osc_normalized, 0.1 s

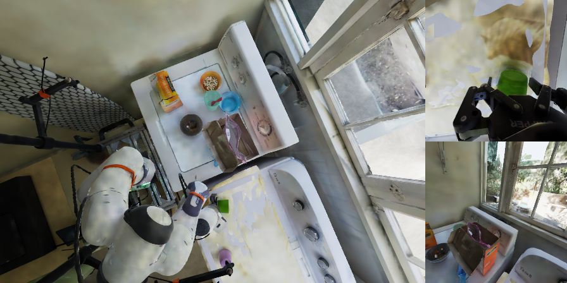R 278 -332 22, 20 -7 -98, 34 94 0, 88. Camera 358 -79 1171, 3 7 -100, 92 -40 0

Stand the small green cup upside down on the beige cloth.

[0.005, -0.001, 0.001, -0.002, -0.004, 0.004, -0.10]
